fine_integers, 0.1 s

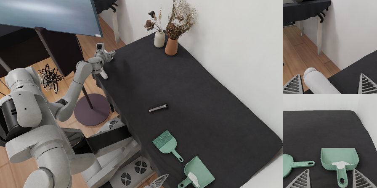R 330 -424 145, 85 0 -53, 0 -100 0, 68. L 504 533 70, 51 67 -54, 82 -57 6, 96. Camera 150 -450 1113, 29 44 -85, 83 -55 0
33021,-42431,14510,-27456,67,-15210,6834,50395,53332,7006,-21640,-11668,-12185,9644

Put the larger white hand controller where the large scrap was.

33023,-42421,14506,-27450,66,-15232,7038,50397,53343,7023,-21633,-11653,-12178,9915
